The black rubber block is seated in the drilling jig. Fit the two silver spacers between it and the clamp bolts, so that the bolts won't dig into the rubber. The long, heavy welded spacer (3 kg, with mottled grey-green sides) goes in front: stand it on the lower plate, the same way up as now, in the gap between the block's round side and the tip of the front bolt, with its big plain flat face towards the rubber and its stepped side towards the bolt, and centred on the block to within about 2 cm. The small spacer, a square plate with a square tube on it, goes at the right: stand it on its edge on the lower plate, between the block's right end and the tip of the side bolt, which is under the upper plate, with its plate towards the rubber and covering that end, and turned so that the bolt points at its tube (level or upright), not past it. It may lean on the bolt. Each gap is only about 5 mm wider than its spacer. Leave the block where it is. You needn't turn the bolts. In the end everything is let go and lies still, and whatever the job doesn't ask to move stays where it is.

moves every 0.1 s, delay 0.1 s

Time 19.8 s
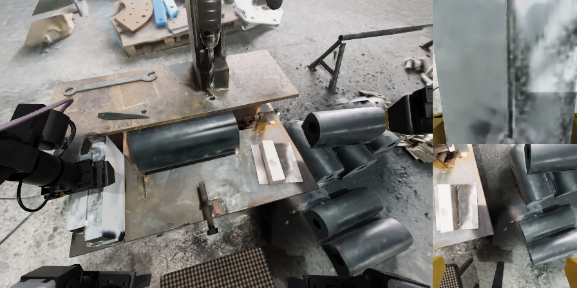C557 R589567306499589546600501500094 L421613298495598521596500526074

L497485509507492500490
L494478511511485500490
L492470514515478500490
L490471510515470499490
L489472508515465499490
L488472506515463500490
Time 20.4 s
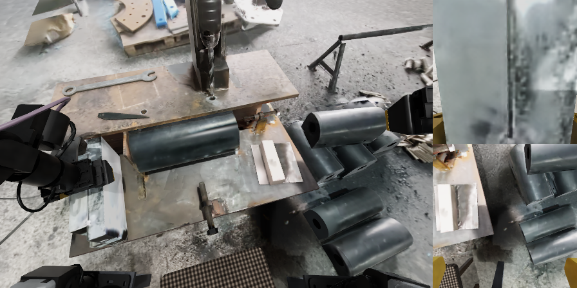C557 R589567306499589546600501500094 L420613297492598520593499538074

L488473505515463501490
L487473504515463501490
L486474504515462502490
L486474504515463503490
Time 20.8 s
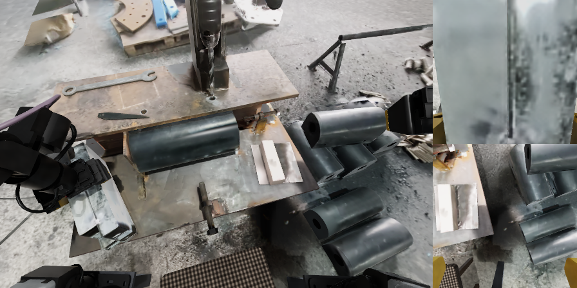C557 R589567306499589546600501500094 L419613294488598516578499562074

L486474505515463504490
L485475505515463505490
L484475506515463505490
L483476506514463506490
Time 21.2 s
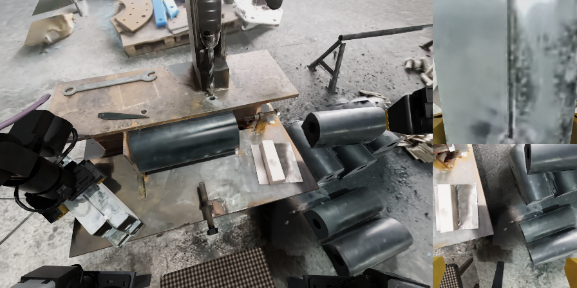C557 R589567306499589546600501500094 L417613291485598512557499582074

L483476506514464507490
L484477507514466507490
L483477508513469508490
L484477509513475508490
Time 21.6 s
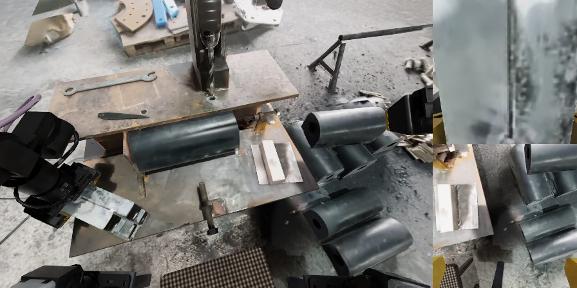C557 R589567306499589546600501500094 L416613288482598507533499594074

L485477510512479508490
L486478512512484508521
L486478513512488508521
L487479513512491508518
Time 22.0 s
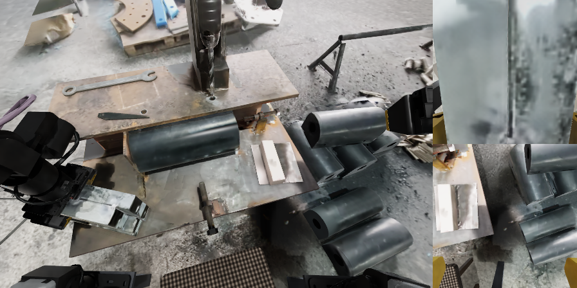C557 R589567306499589546600501500094 L415612288479598507519497598084

L490488506507494506500
L493485504505496504500
L495479504504498503500
L500476502500510502500
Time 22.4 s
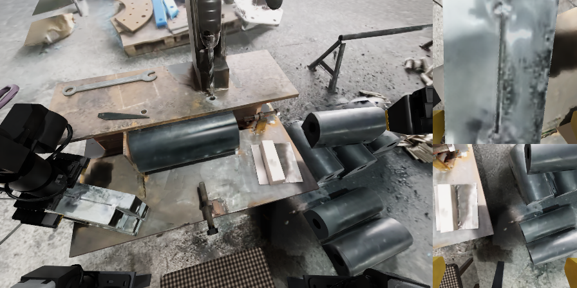C557 R589567306499589546600501500094 L413608290474596511514492599094

L505475501496522501500
L510485498490541500500
L515494499487555499500
L520501497484566497500
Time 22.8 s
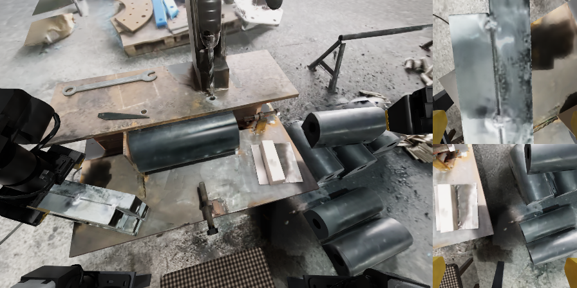C557 R589567306499589546600501500094 L413601290475596513533496594094

L524502496483572496500
L526502496484575495500
L526502496486577495500
L526503496487577494500
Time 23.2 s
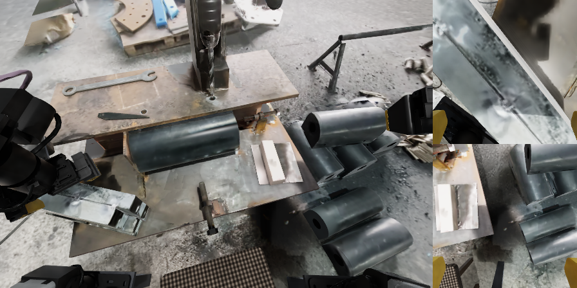C557 R589567306499589546600501500094 L418601289483598511583508556094

L526502495488578493500
L527501495490578493500
L527501495492578492500
L527500495494578491500
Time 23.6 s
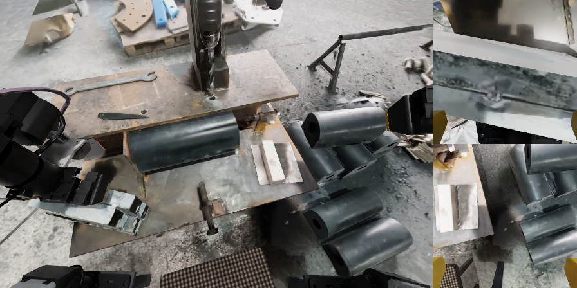C557 R589567306499589546600501500094 L423601287492599507599509487094

L527500494495578490500
L528499494497578489500
L528499494499578488500
L528498494500577487500
